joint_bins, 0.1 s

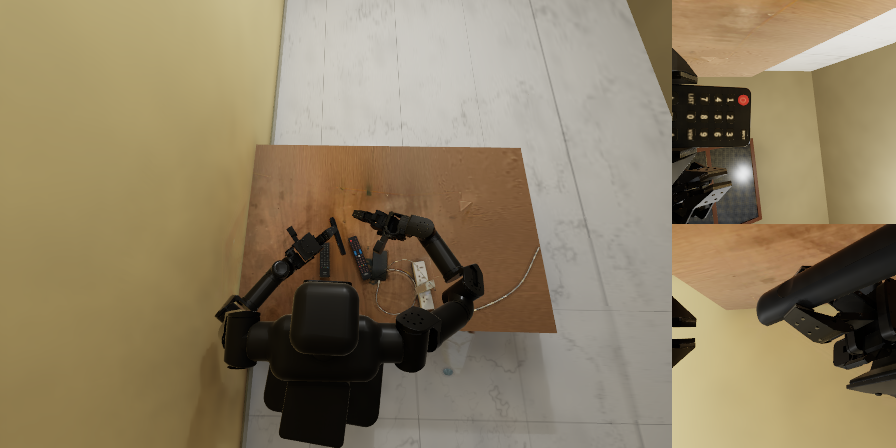R joints -33 -50 51 -84 52 -40 -4, 485 -105 324, 38 87 -31, 0 34 94, 7. L joints -2 27 -40 -86 101 12 -20, 438 -6 244, 64 -77 1, -11 -8 99, 44. Camera 66 -30 1509, 30 1 -95, 2 -100 -1

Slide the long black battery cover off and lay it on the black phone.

123 133 130 131 139 127 122 14 128 124 130 134 132 129 117 60
